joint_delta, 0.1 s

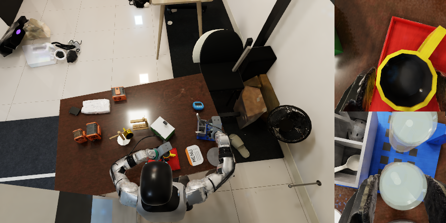R joints -51 -66 29 27 69 58 3, 354 -318 80, 53 -1 -84, -2 -100 0, 44. L joints -52 40 -54 -18 -51 60 -6, 238 -19 26, 19 -59 -78, -95 -31 0, 65. Camera -32 -31 1135, 46 0 -89, -3 -100 -1

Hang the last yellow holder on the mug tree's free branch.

R502503502500499499498486 L499498500499502501504477
